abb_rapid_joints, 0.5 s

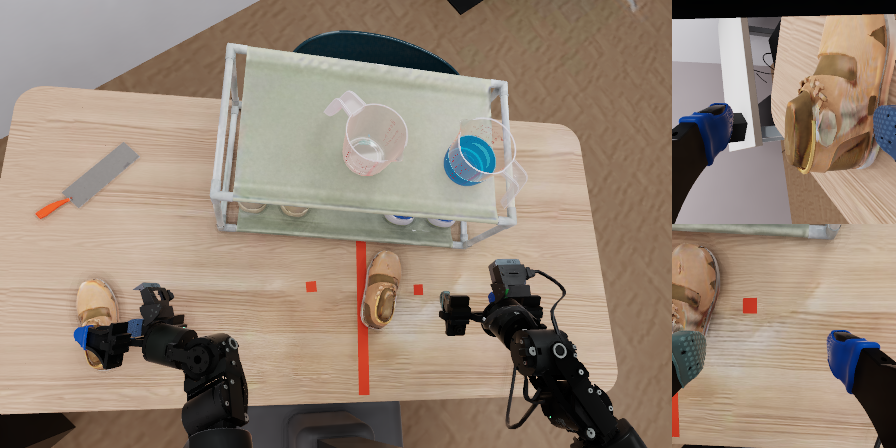R joints -7 41 -19 116 34 -30 -51, 237 -149 135, 44 6 -89, 1 -100 -7, 81. L joints 1 -21 3 64 31 32 52, 197 420 79, 20 89 -40, 14 -43 -89, 95. Camera 155 199 864, 27 -17 -95, -2 -99 17
T_ROB_R: MoveAbsJ [-7.0,40.8,-18.6,115.6,33.7,-30.5,-51.5], vmax, fine, tool0;
T_ROB_R: g_MoveTo 81.4;
T_ROB_L: MoveAbsJ [1.0,-21.4,2.8,64.0,31.2,31.6,51.8], vmax, fine, tool0;
T_ROB_L: g_MoveTo 95.2;

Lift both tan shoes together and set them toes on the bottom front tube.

T_ROB_R: MoveAbsJ [-1.6,28.4,-22.3,111.4,25.1,-32.0,-60.0], vmax, fine, tool0;
T_ROB_R: g_MoveTo 86.1;
T_ROB_L: MoveAbsJ [9.2,-22.9,-9.4,80.8,16.9,15.0,50.7], vmax, fine, tool0;
